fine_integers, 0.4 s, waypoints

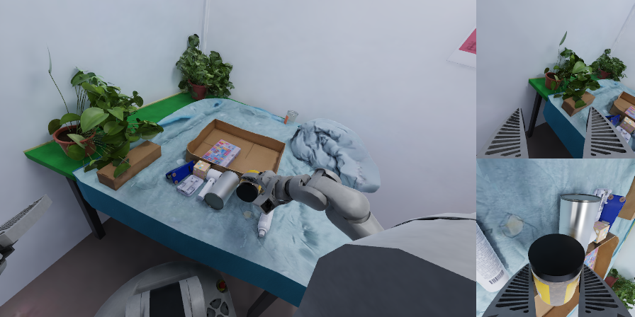R 321 -340 99, 70 3 -71, 57 59 58, 89. L 222 265 240, 94 1 -35, 12 -95 28, 119. Base. Head -24 41. Camera -109 0 632, 68 -40 -61, -35 -91 20
32066,-34001,9903,10878,21582,4798,8931,22154,26462,23998,24216,3878,16840,11917,0,0,0,-4203,7169

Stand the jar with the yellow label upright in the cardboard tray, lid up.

32530,-35531,15828,14506,20125,7115,7916,22143,26475,24015,24216,3877,16846,11861,-2,1,1,-4203,7162
